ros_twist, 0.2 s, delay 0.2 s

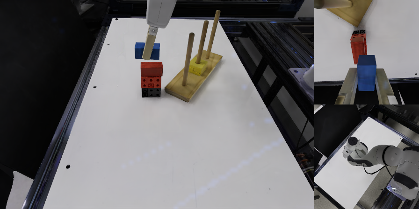R 576 47 163, 21 1 -98, 4 100 2, 29. Camera 562 454 402, -2 -68 -73, -100 1 2

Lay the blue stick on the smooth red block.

twist: {linear: {x: -0.003, y: -0.001, z: -0.010}, angular: {x: -0.01, y: 0.01, z: 0.02}}
gripper: {position: 0.000}
